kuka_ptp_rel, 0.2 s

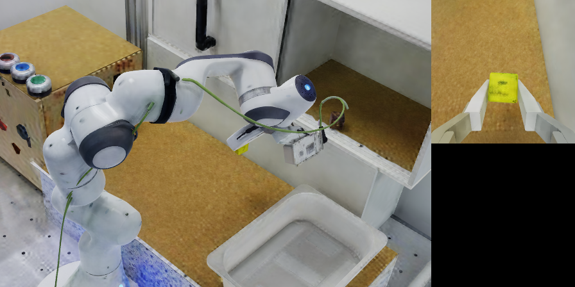R joints 12 -16 -37 -122 20 96 -67, 426 -101 191, 1 54 -84, 100 -5 -2, 37. Camera -619 -909 1284, 58 50 -64, 69 -72 6

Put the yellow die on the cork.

PTP_REL {A1 0.19, A2 -1.87, A3 1.00, A4 -4.28, A5 -1.00, A6 1.61, A7 -1.81}
GRIP(0.0)
